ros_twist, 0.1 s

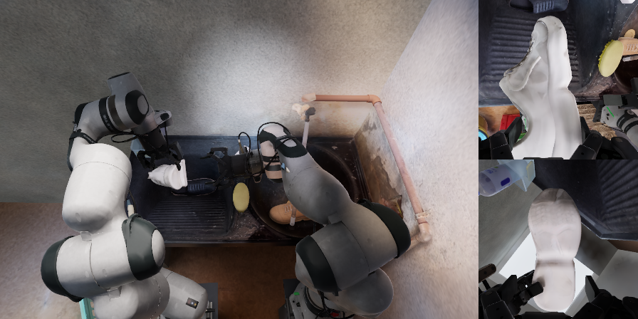R 396 153 225, -2 98 -20, -80 -14 -59, 89. L 382 267 256, -37 -24 -90, 8 -97 23, 77. Camera -132 36 1102, 55 -2 -84, -5 -100 -1

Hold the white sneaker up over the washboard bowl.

right_twist: {linear: {x: 0.001, y: 0.019, z: 0.008}, angular: {x: 0.13, y: 0.05, z: -0.09}}
right_gripper: {position: 0.089}
left_twist: {linear: {x: 0.003, y: 0.001, z: -0.001}, angular: {x: 0.00, y: 0.00, z: 0.00}}
left_gripper: {position: 0.040}
